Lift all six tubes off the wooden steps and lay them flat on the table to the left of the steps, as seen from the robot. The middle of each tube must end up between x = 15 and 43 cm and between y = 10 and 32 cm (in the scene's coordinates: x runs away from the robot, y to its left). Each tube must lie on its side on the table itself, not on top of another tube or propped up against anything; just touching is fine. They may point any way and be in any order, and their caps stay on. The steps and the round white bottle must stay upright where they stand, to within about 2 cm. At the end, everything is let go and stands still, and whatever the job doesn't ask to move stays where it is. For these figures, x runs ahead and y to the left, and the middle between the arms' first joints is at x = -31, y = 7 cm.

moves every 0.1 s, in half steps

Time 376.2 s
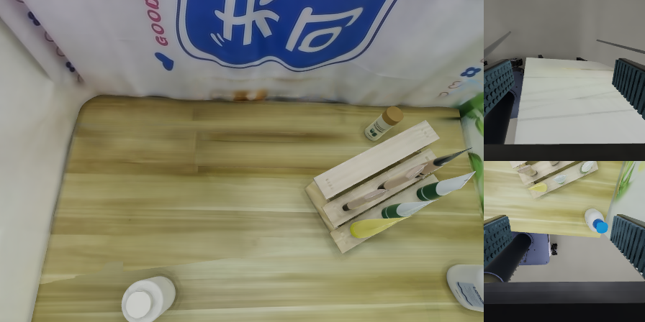C571 R588552259500600499600500509086 L368553205495596527490473596085

R496516502502478500487
R494528503506456499488
R488546503508434499493
R484560502510416497500
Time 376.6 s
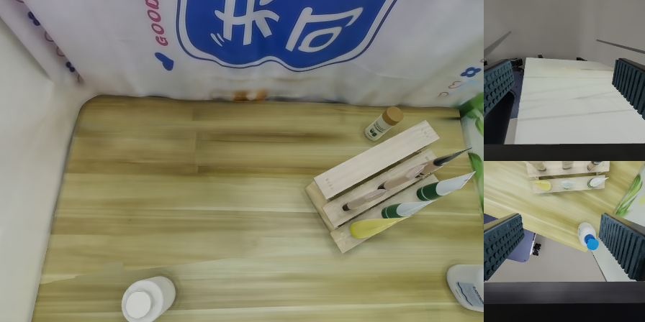C571 R585559259500600504587498549071 L368553205495596527490473596085

R484568502513410495500
R484568502513410493500
R485566504511410491500
R485566504511408489500
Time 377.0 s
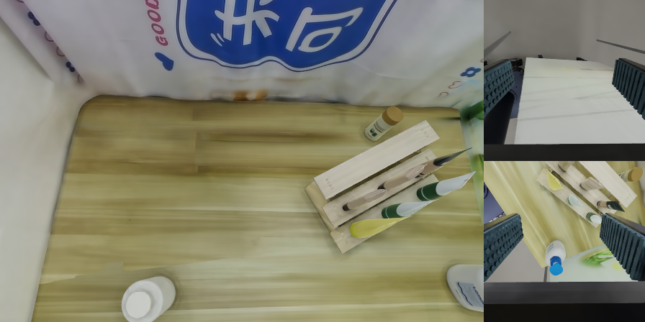C571 R581574259499599512533489594072 L368553205495596527490473596085

R483568504511408487500
R483568504512410485500
R483570506514410485500
R481568504514410483500
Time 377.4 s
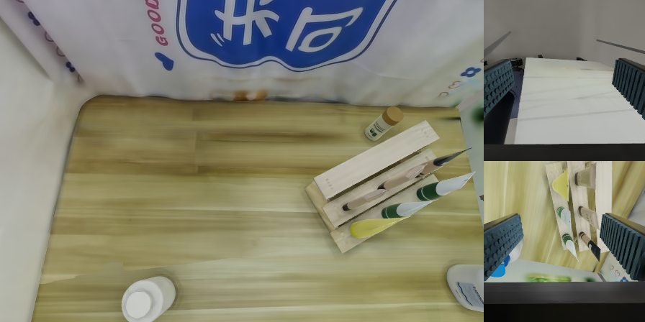C571 R576590260498598520462481591072 L368553205495596527490473596085

R482566502512410479500
R483568504513410477500
R483566506513412477500
R483566506513414475500
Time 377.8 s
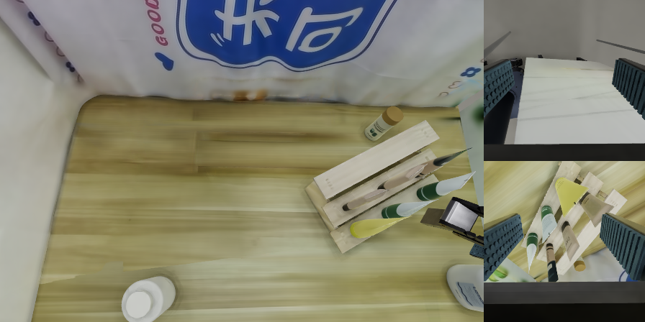C571 R572605261498596527411486543072 L368553205495596527490473596085

R485558504513426477500
R488550503510436479500
R492536503508452485500
R494526503507464489500
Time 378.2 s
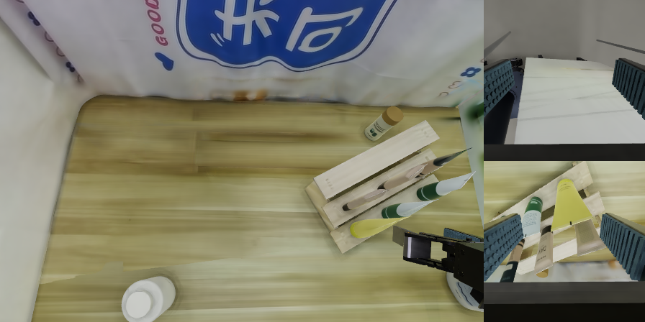C571 R569615261497595533400497499072 L368553205495596527490473596085

R497512506505482492500
R502500504
R502496504
R502496504
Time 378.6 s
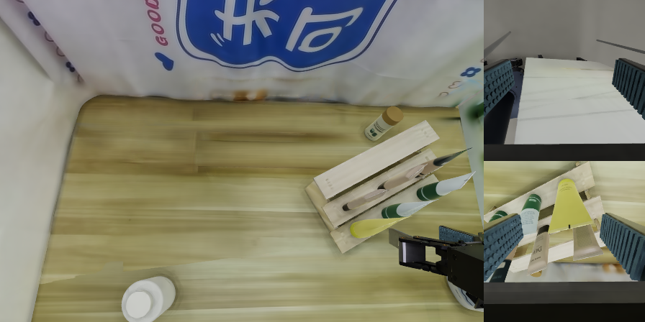C571 R569616261497594533400499494072 L368553205495596527490473596085

R502496504
R502496504
R502498502
R500498502
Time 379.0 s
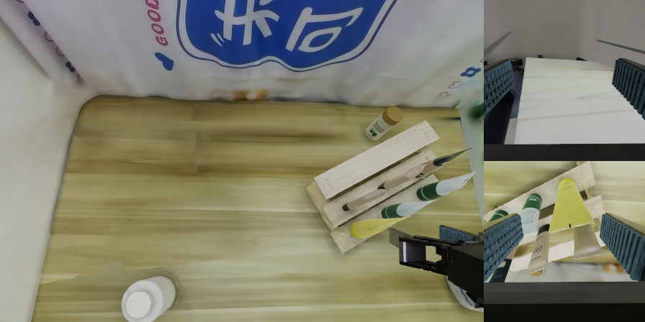C571 R569616261498594534400499494072 L368553205495596527490473596085

hold
hold
hold
hold
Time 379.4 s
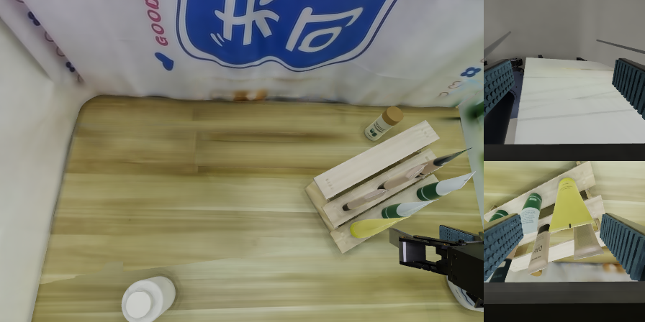C571 R569616261498594534400500494072 L368553205495596527490473596085

hold
hold
hold
hold
hold
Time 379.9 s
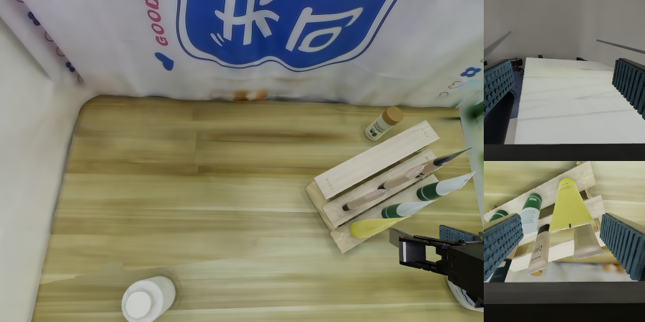C571 R569616261498594534400500494072 L368553205495596527490473596085

hold
hold
hold
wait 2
R490520499500492500500
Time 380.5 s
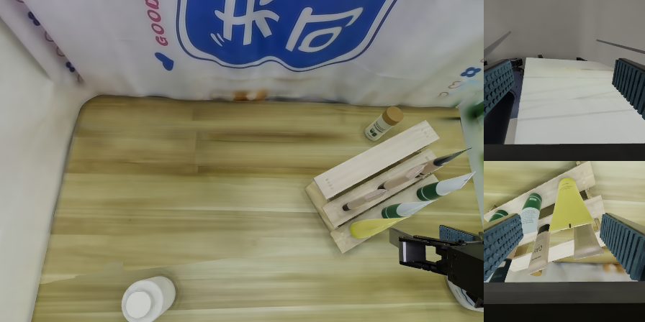C571 R569617261497594534400500493072 L368553205495596527490473596085

R482542496500486500500
R487562507500492500500
R494574517
R496570520
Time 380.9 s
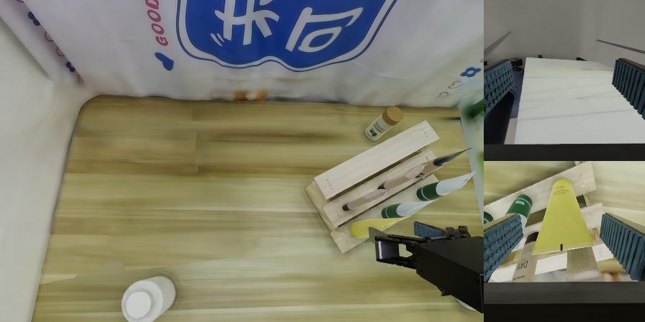C571 R566629264496594534401500488072 L368553205495596527490473596085

R496564520
R498550516
R499536510
R500520504
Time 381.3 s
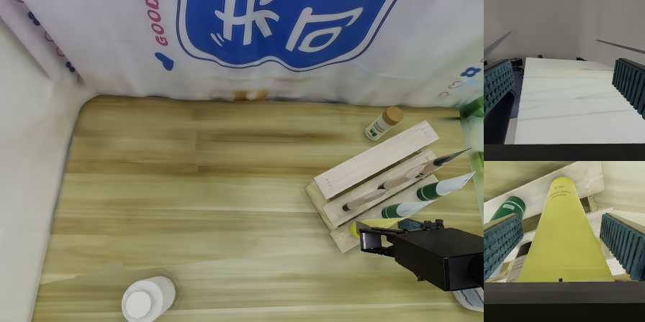C571 R566639267496594534401500488072 L368553205495596527490473596085

R500506500
hold
hold
hold
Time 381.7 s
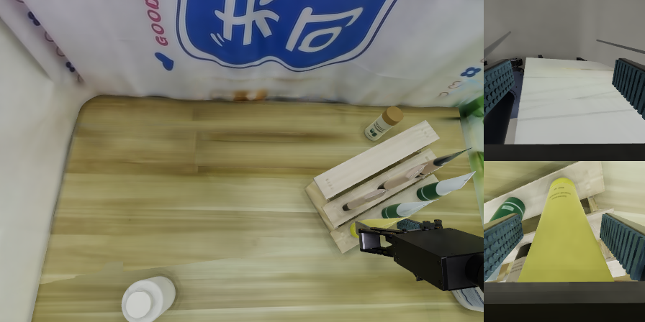C571 R566639267496594534401500488072 L368553205495596527490473596085

hold
hold
hold
hold
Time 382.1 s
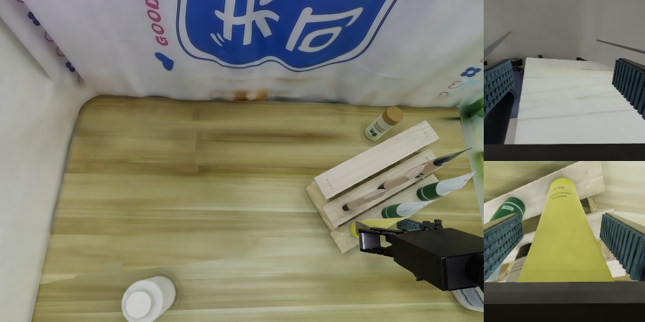C571 R566639267496594534401500488072 L368553205495596527490473596085

hold
hold
hold
hold
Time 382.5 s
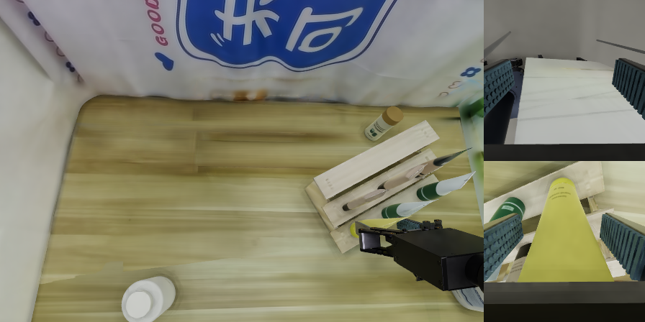C571 R566639267496594534401500488072 L368553205495596527490473596085

R500500500500500500474
R498500500500500500473
R500500500500500500481
R500500500500500500494
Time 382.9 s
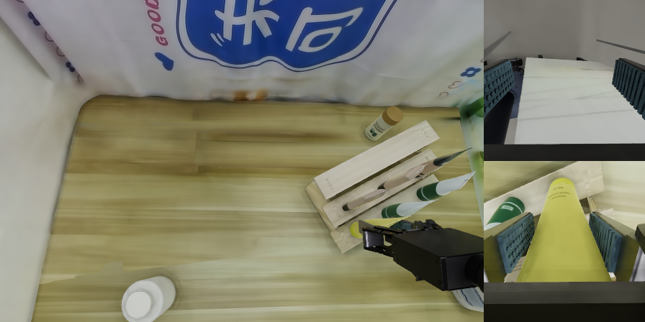C571 R566639267496594534401500488052 L368553205495596527490473596085

R487480494499510510494
R473462489498518518494
R444484482496538536504
R418508477494558554500
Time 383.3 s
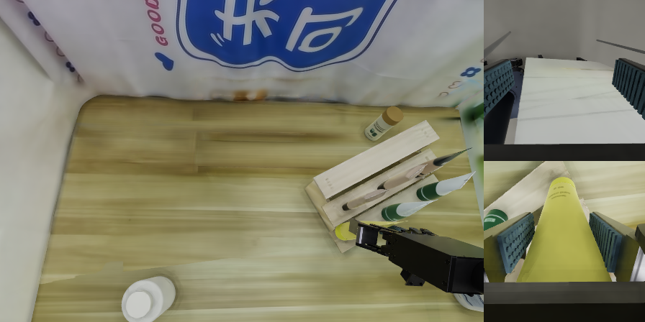C571 R557635265484592535403479512052 L368553205495596527490473596085

R408528476491562559500
R405540484489562559500
R402542495489560561500
R399542505489560563500
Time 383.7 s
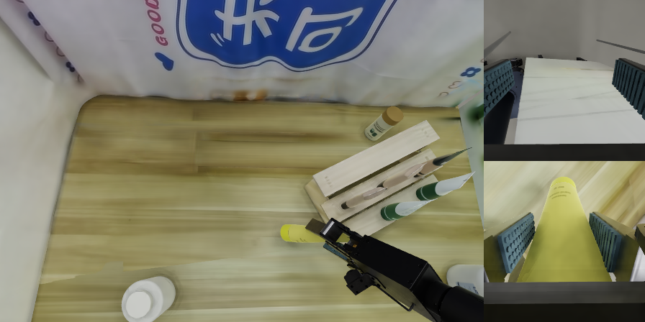C571 R536642263461582542441443557052 L368553205495596527490473596085

R396540527489558563500
R399534537491550559500
R441522522496528534500
R438516535496524534500
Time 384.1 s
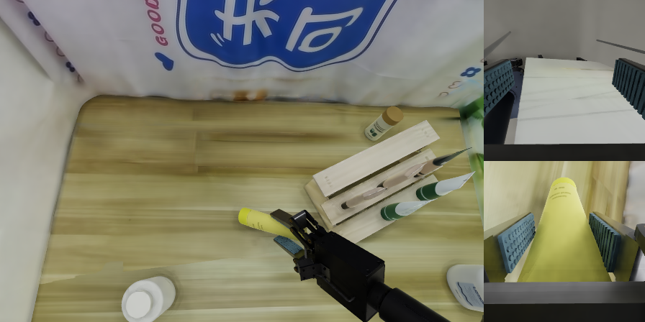C571 R519649270448568552488434574051 L368553205495596527490473596085

R422520554491538547500
R444516534495522530500
R431508543494522534500
R412512573486536551500
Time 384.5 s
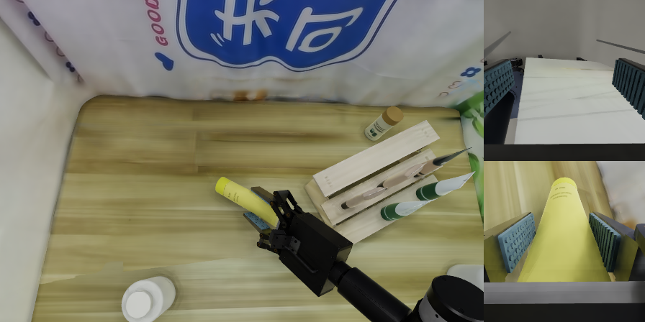C571 R506652282444555562528442576051 L368553205495596527490473596085

R400512586486534551500
R394508583484532551500
R400508586483528548500
R400512584481526548500
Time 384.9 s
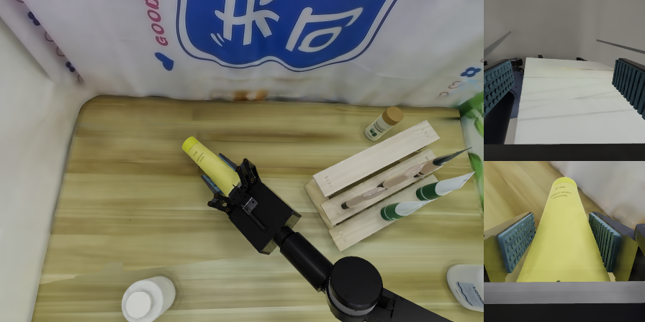C571 R486654302442541570565472570051 L368553205495596527490473596085

R409518581481524544500
R414524571484518538500
R439530546489510525500
R457530523495504511500
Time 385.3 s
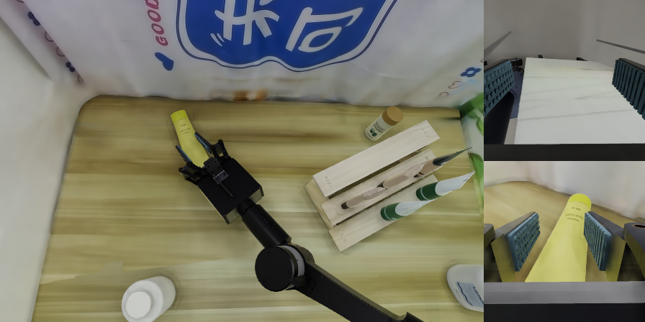C571 R472660316442535574578499562043 L368553205495596527490473596085

R479528510
R482516498502498500500
R492510497
R492502495
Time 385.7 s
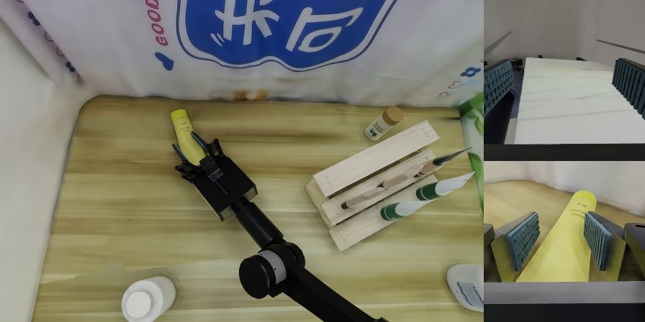C571 R470662317442533574578498562044 L368553205495596527490473596085

hold
hold
hold
R500504498
R498504498
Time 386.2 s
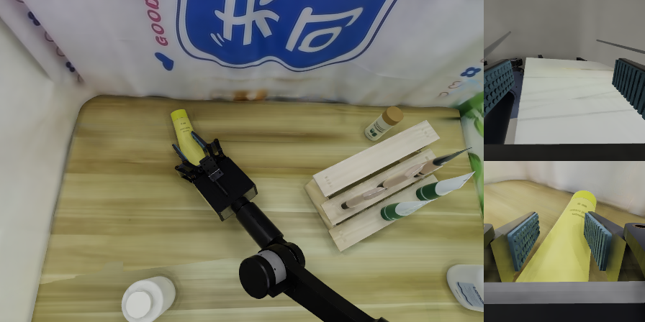C571 R470662317442533574578498562044 L368553205495596527490473596085

R498502498
R498502496
R500504498
hold
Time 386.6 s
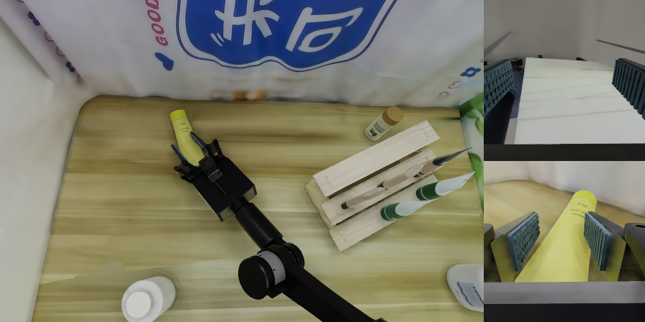C571 R469662317441533574578499562044 L368553205495596527490473596085

hold
hold
hold
R500502498498500500523
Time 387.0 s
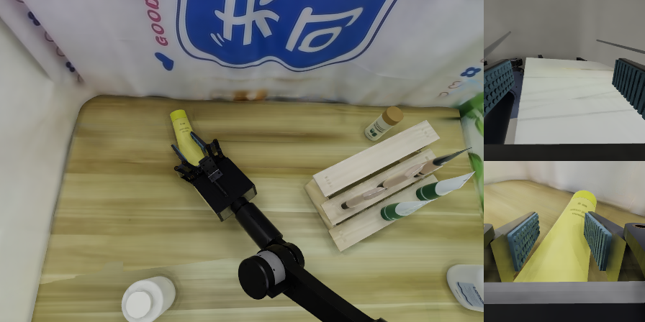C571 R469662317441533574578499563047 L368553205495596527490473596085

R500502498498500500523
R509484495500500500516
R513464489504498496500
R550446469509492487500
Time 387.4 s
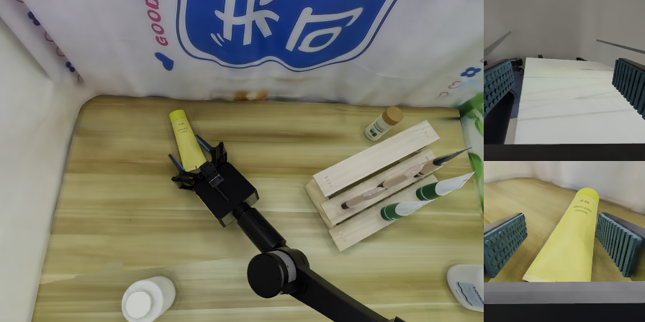C571 R471659312440535572576495565066 L368553205495596527490473596085

R578430452515486477500
R604434447515484471500
R609440442520482466500
R611444440520478462500
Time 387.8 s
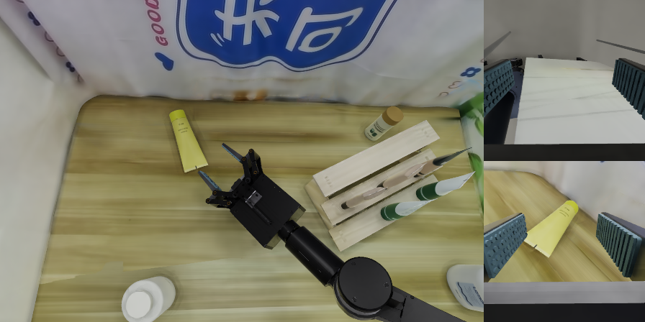C571 R490646300439539569561467572066 L368553205495596527490473596085

R609444440519476460500
R609444444516476462500
R598450448514476463500
R562466471506486479500
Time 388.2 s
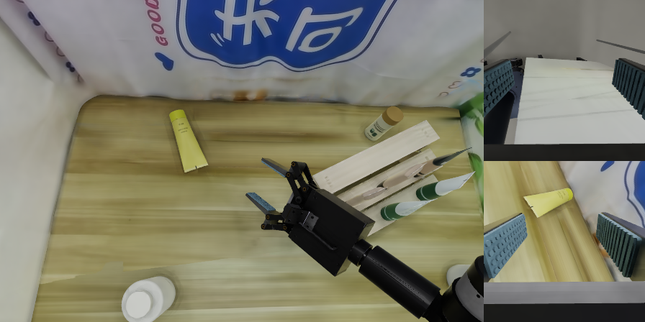C571 R511635289439548563534444575066 L368553205495596527490473596085

R553474478502488482500
R534480482504488484500
R541472474502488484500
R532476479506488485500
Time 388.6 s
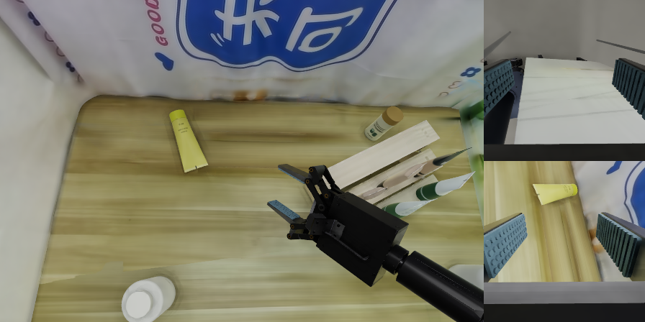C571 R519630284439553559519437576066 L368553205495596527490473596085

R540474480504488482500
R538478480506486481500
R551468473505482476500
R584462467511464455500
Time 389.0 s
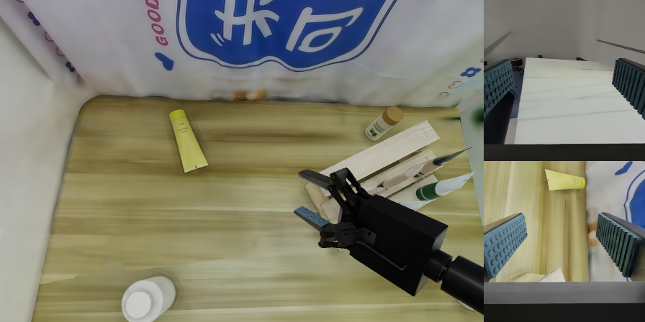C571 R527627280442560555499432573066 L368553205495596527490473596085

R559468474505474470500
R570464471510468465500
R598468465518446442500
R610472468519440438500
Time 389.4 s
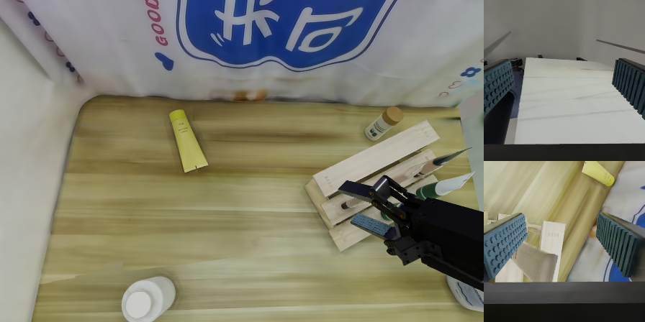C571 R549620273453577543446436555066 L368553205495596527490473596085

R605484477521438440500
R598496483521436440500
R594510486519434440500
R590516490516434443500
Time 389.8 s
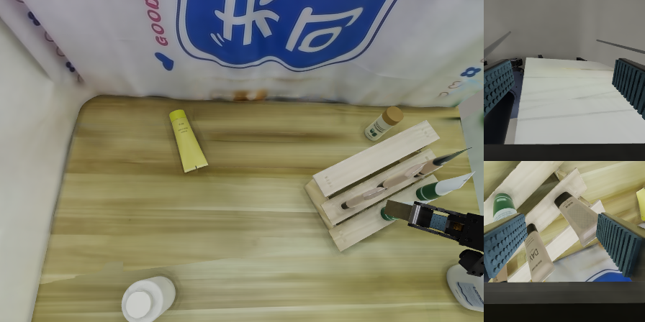C571 R571621270472589537406467508066 L368553205495596527490473596085

R577520492513442451500
R561522495511448459500
R545518495505460468500
R531514495505470476500
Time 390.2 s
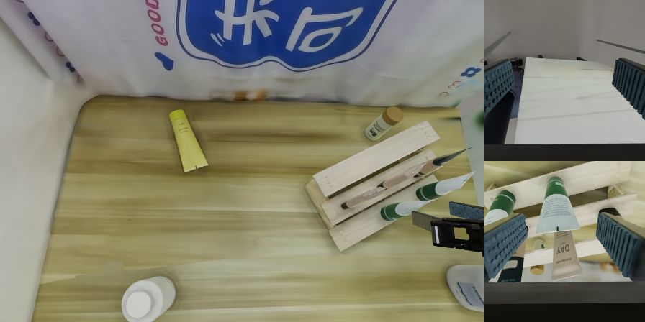C571 R585625271486592537404496474066 L368553205495596527490473596085

R511508495503482488500
R498502496
R492498495
R492498495
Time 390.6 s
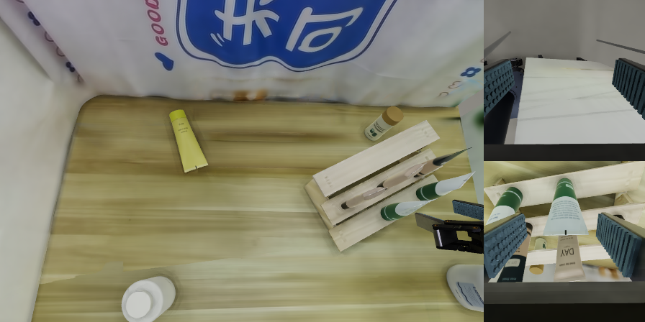C571 R586625271488592538405500470066 L368553205495596527490473596085

R492498495
R493498493
R496500496
R496500498
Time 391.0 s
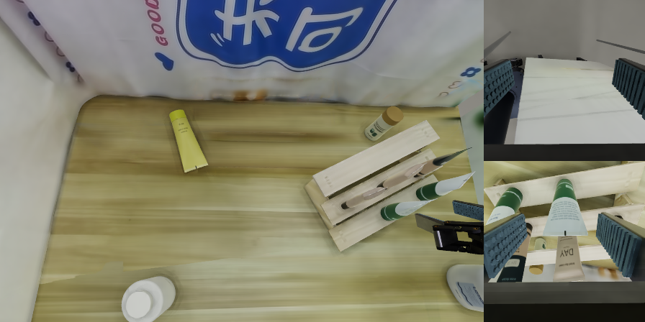C571 R586625270488592538405500469066 L368553205495596527490473596085

hold
hold
hold
hold
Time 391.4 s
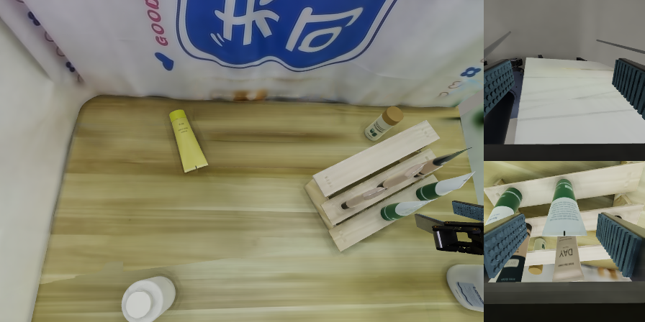C571 R586625270488592538405500469066 L368553205495596527490473596085

hold
hold
hold
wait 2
R495524508506498503500
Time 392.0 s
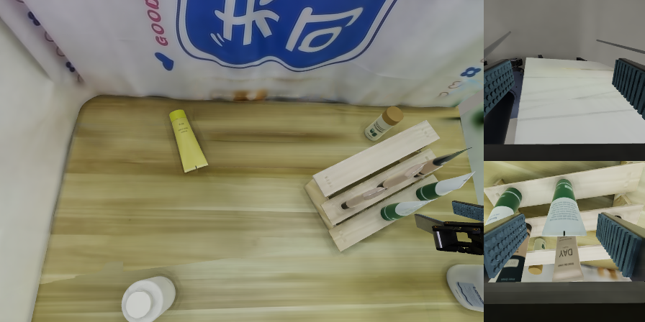C571 R585626270487591538405500469066 L368553205495596527490473596085

R490546515511498505500
R492562515514498504500
R492566515512496503500
R493554511508498503500
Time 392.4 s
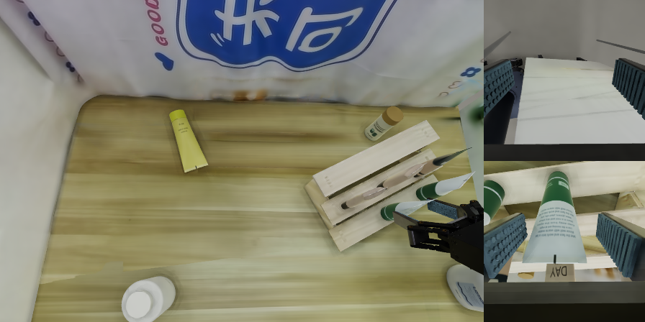C571 R583638274483587546406500466066 L368553205495596527490473596085

R495538510
R497520506
R498504500
hold
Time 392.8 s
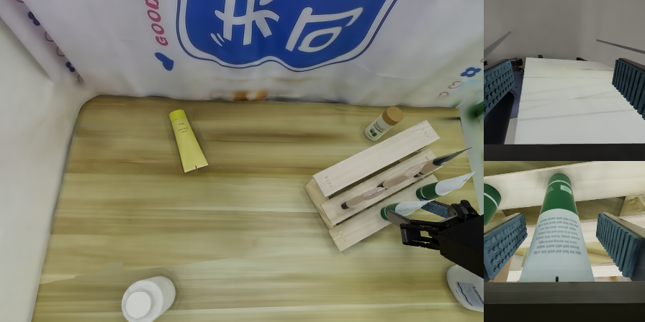C571 R583642275483587547406500466066 L368553205495596527490473596085

hold
hold
hold
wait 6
R500500500500500500476
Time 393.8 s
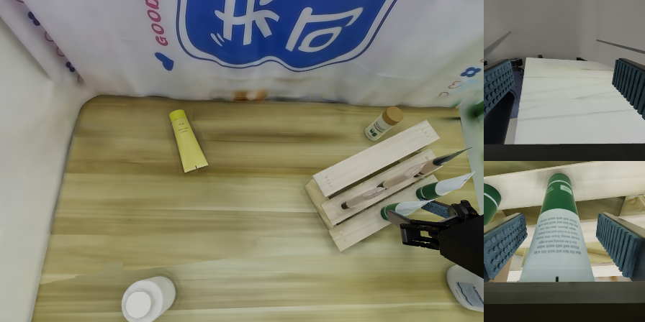C571 R583642275483587547406500467062 L368553205495596527490473596085

R500500500500500500476
R502500500500500500483
hold
R487476493495506510500
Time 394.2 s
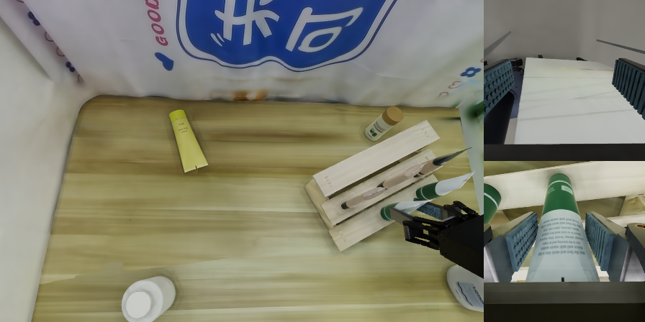C571 R582641274483587546405498467045 L368553205495596527490473596085

R471454485492512517500
R430466464478532540507
R395488446463550558500
R381508445457552562500
